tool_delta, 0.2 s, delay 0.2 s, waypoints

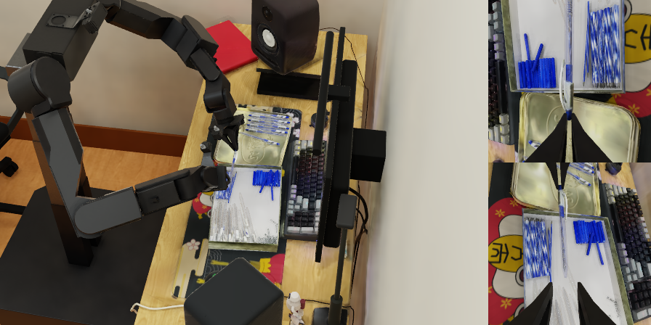R -59 1621 1416, 44 71 56, 89 -40 -19, 25. L -28 1643 1572, 31 87 -39, -92 38 12, 4. Camera 1726, 0 74 68, 100 0 0

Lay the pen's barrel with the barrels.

R515499532501503499501 L511495501501502507496
